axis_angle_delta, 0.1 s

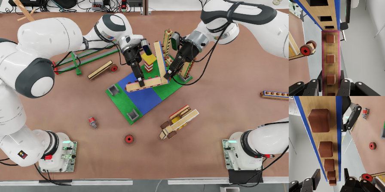R 253 -81 355, -71 64 -30, 22 -20 -95, 51. L 236 28 327, -94 -32 -14, -21 20 96, 32. Camera -87 15 1036, 35 1 -94, -1 -100 -1

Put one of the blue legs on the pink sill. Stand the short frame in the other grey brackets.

right position: -0.3 0.3 -0.1; rotation: 0.04 0.36 0.93 0.5; gripper: 5.2
left position: 0.1 -0.2 0.3; rotation: -0.22 -0.93 -0.31 0.4; gripper: 0.0
